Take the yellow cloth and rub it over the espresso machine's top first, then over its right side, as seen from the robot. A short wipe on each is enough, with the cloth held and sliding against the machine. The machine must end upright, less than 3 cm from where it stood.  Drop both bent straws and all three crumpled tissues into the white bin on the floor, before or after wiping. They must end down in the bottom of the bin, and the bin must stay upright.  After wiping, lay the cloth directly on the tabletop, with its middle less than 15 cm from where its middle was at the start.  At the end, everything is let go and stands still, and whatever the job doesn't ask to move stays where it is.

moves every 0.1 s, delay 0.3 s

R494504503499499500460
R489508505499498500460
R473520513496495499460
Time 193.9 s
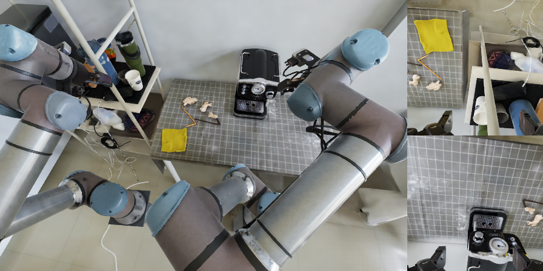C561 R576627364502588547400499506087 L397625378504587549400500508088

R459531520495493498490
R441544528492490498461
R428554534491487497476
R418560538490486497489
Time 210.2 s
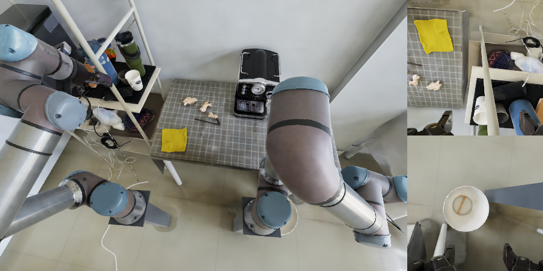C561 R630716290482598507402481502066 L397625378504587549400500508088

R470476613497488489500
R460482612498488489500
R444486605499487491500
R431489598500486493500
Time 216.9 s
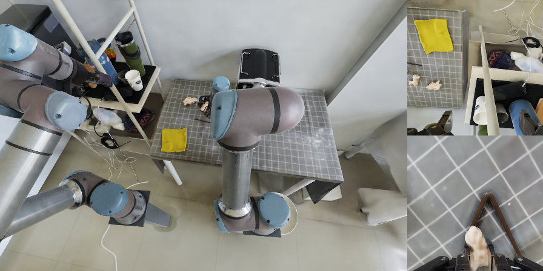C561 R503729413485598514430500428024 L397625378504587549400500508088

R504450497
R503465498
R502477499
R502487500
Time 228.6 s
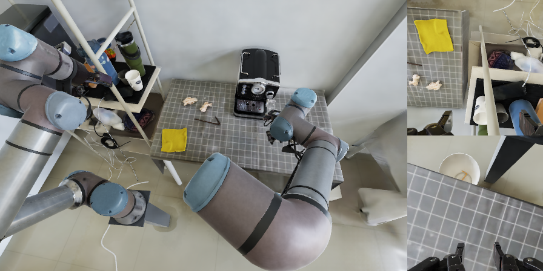C561 R576699353500600500402500480042 L397625378504587549400500508088

R381502534501455500500
R382502535501454500500
R382502537501454500500
R390504543500452500500
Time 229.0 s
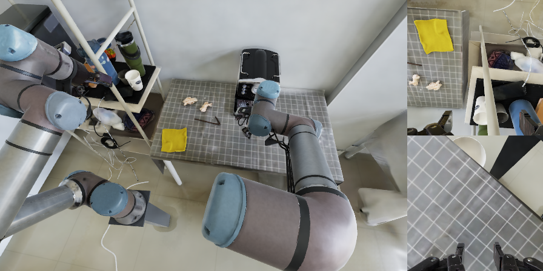C561 R549699362500600499417499444042 L397625378504587549400500508088

R398506549500451500500
R415509560500461500500
R429512570500472500500
R451514574500483500500
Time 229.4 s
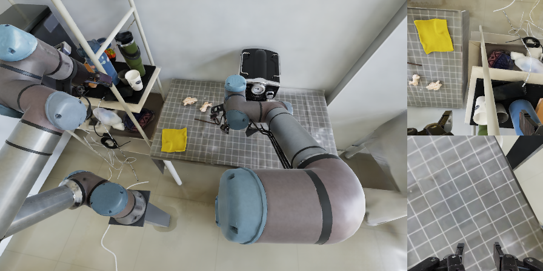C561 R521700371500600500445500417042 L397625378504587549400500508088

R469515575500491500500
R484513563500495500500
R494511550
R498507533
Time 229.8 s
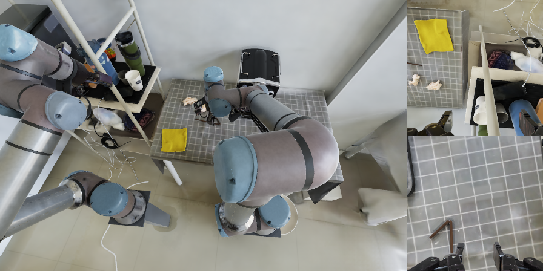C561 R502702389500600500470500405042 L397625378504587549400500508088

R500505520
R501503511
R501502506
R501501503
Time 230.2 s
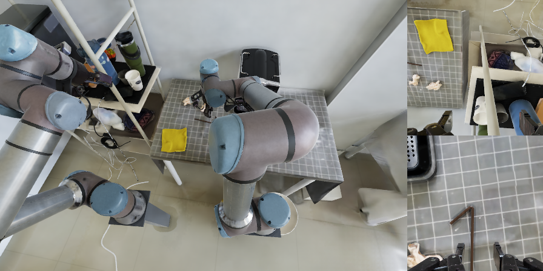C561 R501705400500600500472500404042 L397625378504587549400500508088

R501500502
hold
hold
hold
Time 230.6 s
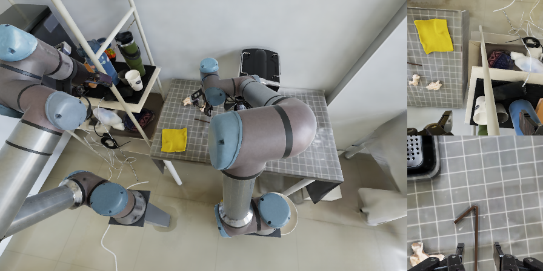C561 R501705402500600500472500404042 L397625378504587549400500508088

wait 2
R499507499
R499515499
R499534500
R498552500
R498560500
R497563499
